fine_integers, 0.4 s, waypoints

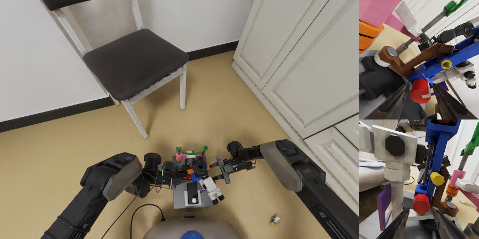R 328 -85 157, -24 93 -28, 94 29 16, 39. L 312 5 161, 0 -96 -28, -51 -24 82, 42. Camera 230 40 823, 51 0 -86, -1 -100 0
32804,-8467,15687,-10852,-16696,-10090,3932,31171,488,16131,18072,-5018,3716,4211

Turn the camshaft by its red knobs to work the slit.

33031,-8838,15633,-10941,-16776,-10085,120,30653,563,15656,17918,-2810,2897,4318
